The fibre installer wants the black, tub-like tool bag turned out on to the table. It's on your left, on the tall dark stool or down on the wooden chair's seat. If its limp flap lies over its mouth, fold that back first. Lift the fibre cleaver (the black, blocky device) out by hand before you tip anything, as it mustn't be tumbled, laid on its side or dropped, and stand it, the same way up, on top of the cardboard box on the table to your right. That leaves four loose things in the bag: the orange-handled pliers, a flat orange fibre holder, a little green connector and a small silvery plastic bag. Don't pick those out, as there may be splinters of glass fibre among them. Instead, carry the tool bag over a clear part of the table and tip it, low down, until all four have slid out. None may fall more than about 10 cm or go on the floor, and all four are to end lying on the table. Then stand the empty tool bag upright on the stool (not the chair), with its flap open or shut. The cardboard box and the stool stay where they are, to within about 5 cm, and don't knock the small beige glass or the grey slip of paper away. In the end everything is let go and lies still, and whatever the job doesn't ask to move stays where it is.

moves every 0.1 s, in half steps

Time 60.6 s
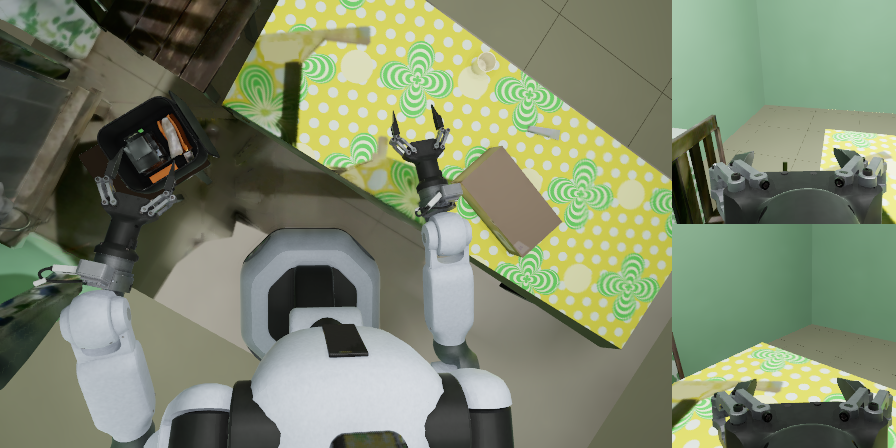C599 R573750295482528594598503518090e597742135 L441711264523528593597501476090e430718110

L496522521498510500495
L490544539496520498495
L484550540494518499500e418462539
L482550542492518501492e414452543
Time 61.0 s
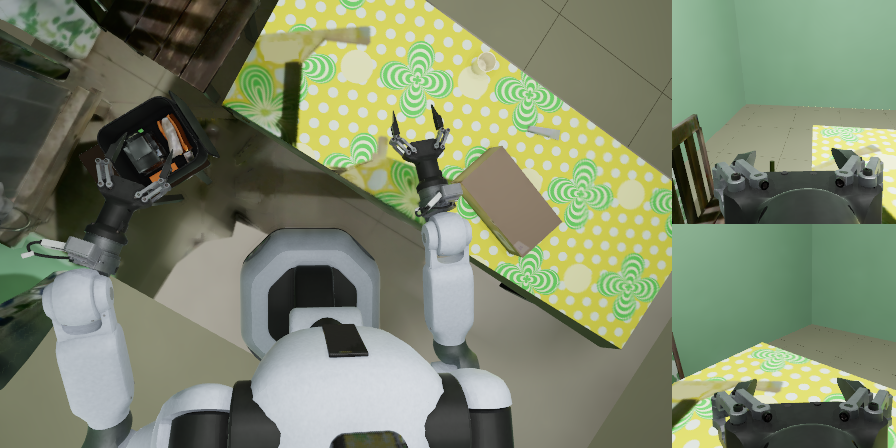C599 R573750295482528594598503518090e597742135 L440717271535530589593500464085e419714116

L485560544490522503493
L482552540492518501495
L480550542490516501492
L483552546488518503493e434456574
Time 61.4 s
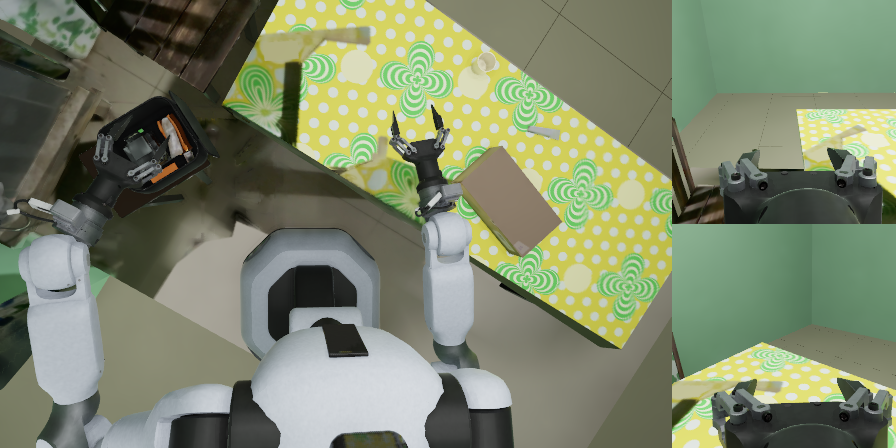C599 R573750295482528594598503518090e597742135 L437727280547536581587498451076e406708128

L480546542490516505495e441454569
L476550539485516510491
L472552543481516512492
L472540541483514512495
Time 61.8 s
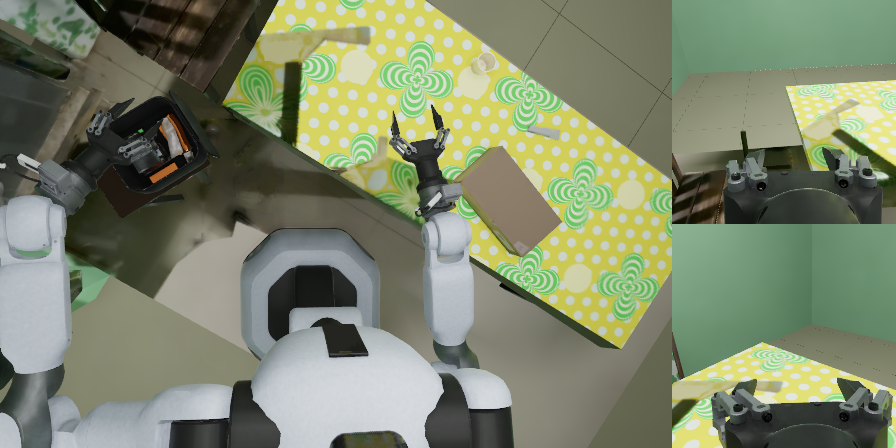C599 R573750295482528594598503518090e597742135 L433737288553547570580498440066e395697144

L469536526481514514493
L462532518476518517494
L454524507474520521492
L451518497476520521494
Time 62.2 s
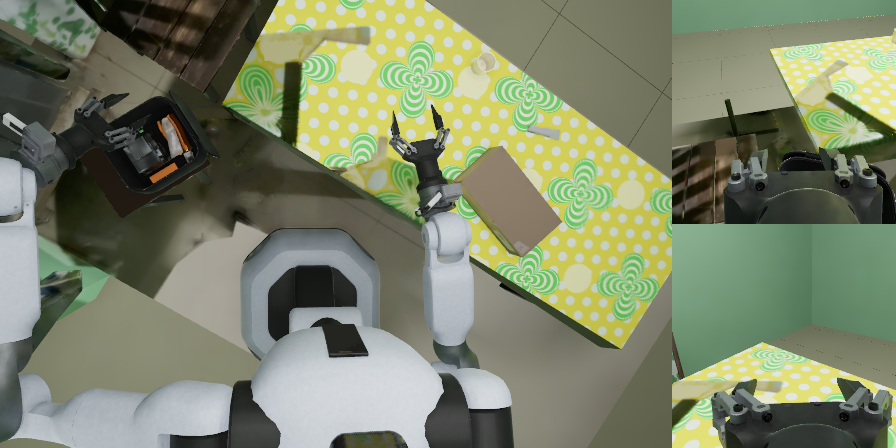C599 R573750295482528594598503518090e597742135 L427743290555565553571497430058e389686159

L455512489476520519493
L456506485478518518495
L458500484480518520494
L464504484482516518495
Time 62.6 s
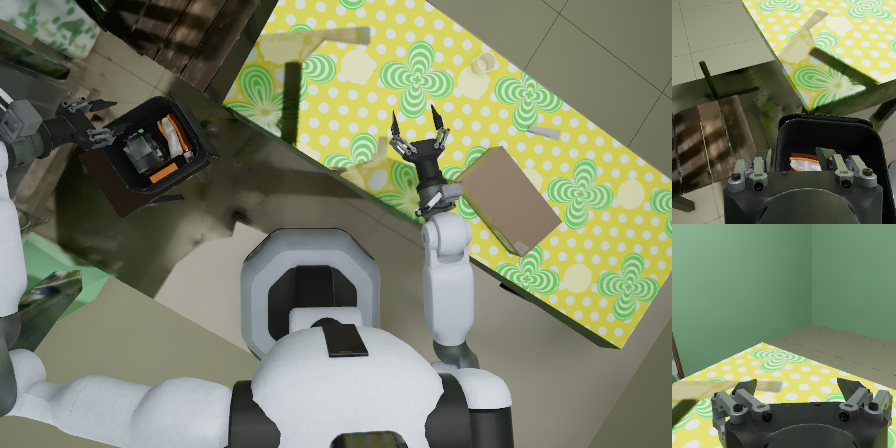C599 R573750295482528594598503518090e597742135 L418745285551580532560494421051e389684170

L477502492489510511500
L483508496493508507500
L487514493495508507500e498484516
L489514495495506507500e497480512
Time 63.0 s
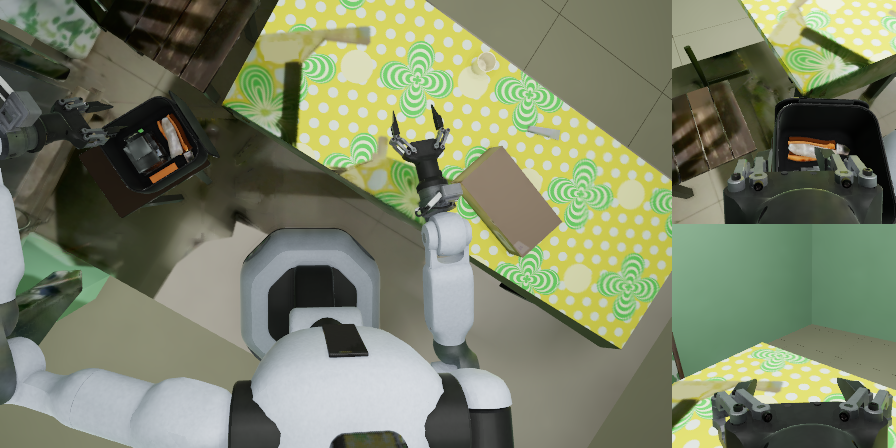C599 R573750295482528594598503518090e597742135 L415747284548584525556493417049e390683175

L485512492495504507500
L489510493494504505500
L491512493494504505500
L494512497496504504500
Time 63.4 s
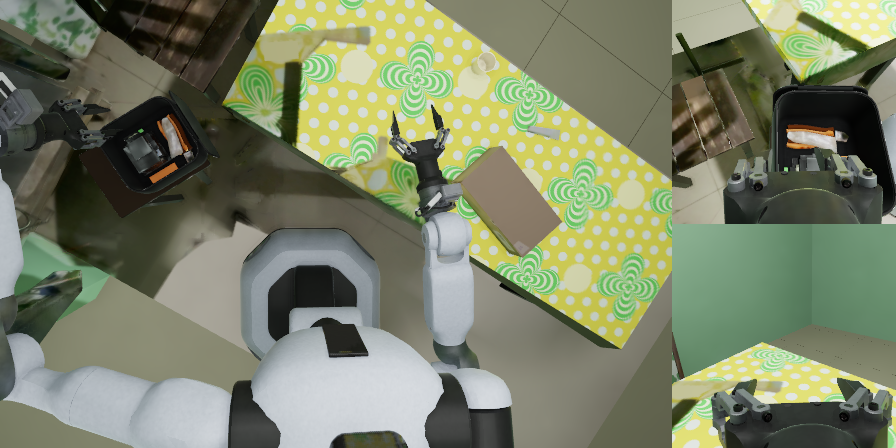C599 R573750295482528594598503518090e597742135 L413749282545587520554492416049e390682177

L494508497496504504500e497484508
L498504498e496484504
L494500499
hold
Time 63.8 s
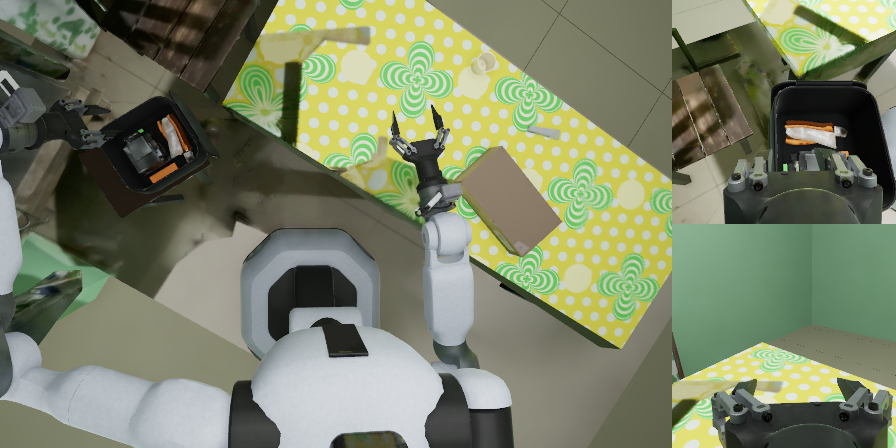C599 R573750295482528594598503518090e597742135 L413750282544588519552492415049e390681178

hold
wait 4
L502526516498498504491
L503552530495498509491
L509556529493500507493
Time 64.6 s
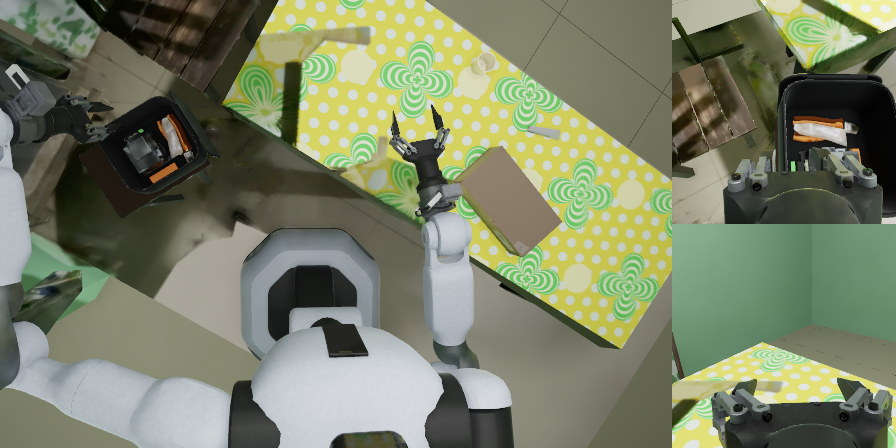C599 R573750295482528594598503518090e597742135 L413757286540590517553492416041e392683182

L515554525496500504500
L516554518
L519554512496500502500e510508521
L511536505e503496514
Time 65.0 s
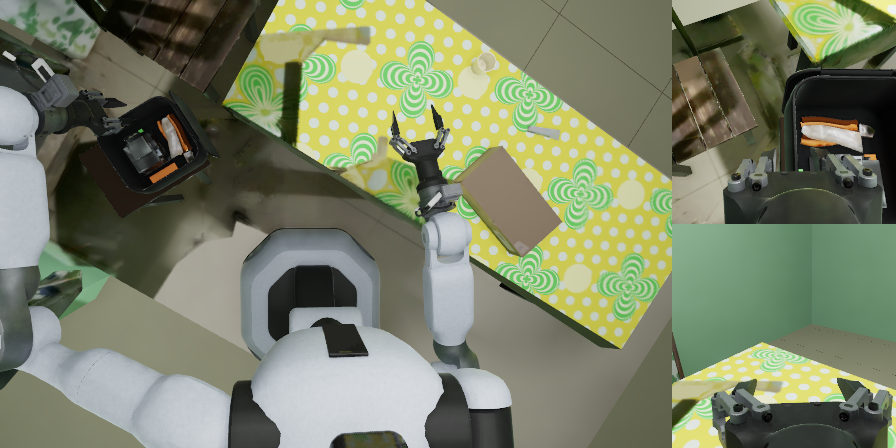C599 R573750295482528594598503518090e597742135 L416767289538591516554492416040e395687187

L510526503498500500483
L511526505500500500483
L514528502500500500489
L510524501
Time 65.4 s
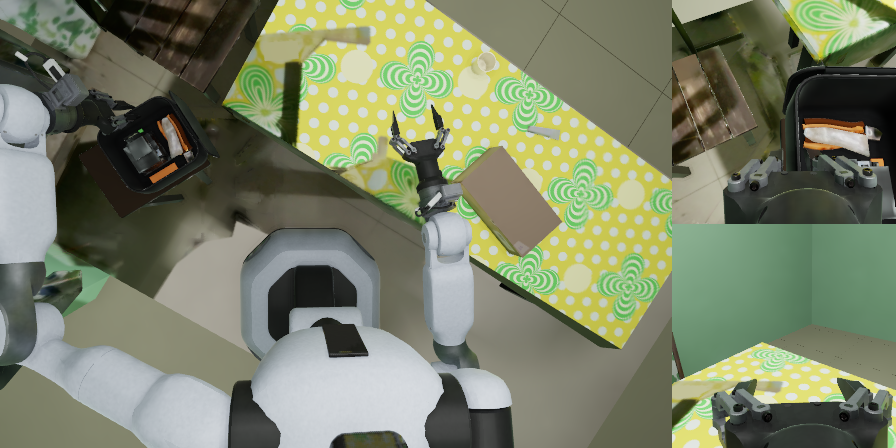C599 R573750295482528594598503518090e597742135 L417771290538591516554492416024e395688189

L508518501
L508516501
L508516501
L508518501
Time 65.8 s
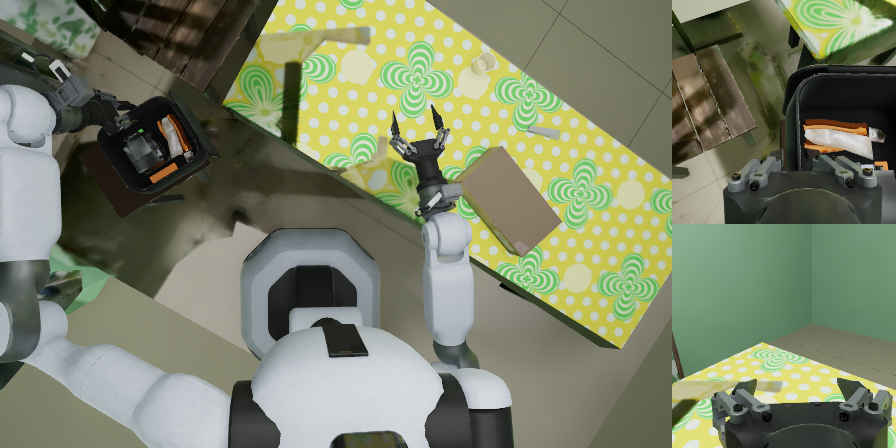C599 R573750295482528594598503518090e597742135 L419774291538591516554492416024e396689190

L508516501e501494506
L506512499e498490504
L500504498500500500477
L498500500500500500477
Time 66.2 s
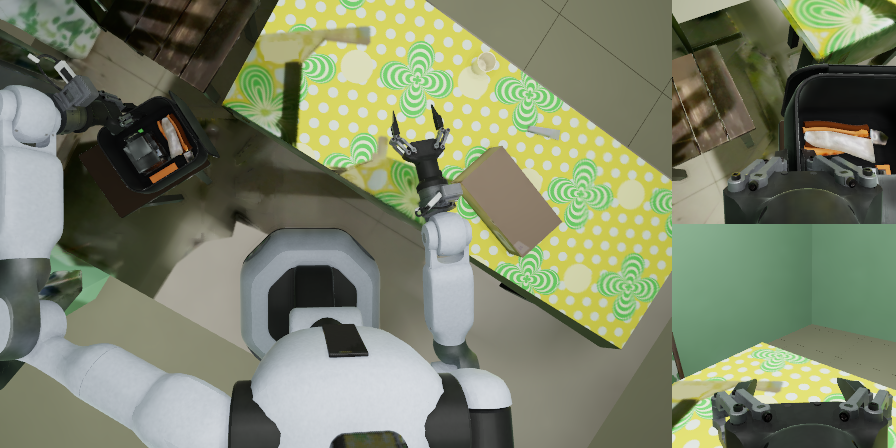C599 R573750295482528594598503518090e597742135 L420776291538591516554492416010e396688190

L498500500500500500487
L502500500500500500495
L502500500500500500495
L500500500500500500495
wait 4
R490498505492488505500 L500470500
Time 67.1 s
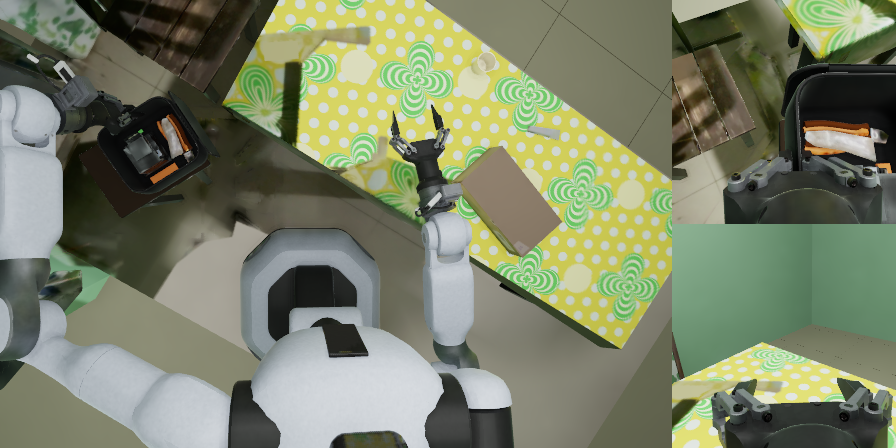C599 R572750294480529594598504520090e599742136 L419776291538591515554492416007e396688190

R481496510487474507500 L500440500
R498488514492482503500e567488539 L502440504
R495492513492484503500e563486540 L516436514504502500494
R477498509488478505500 L528430515
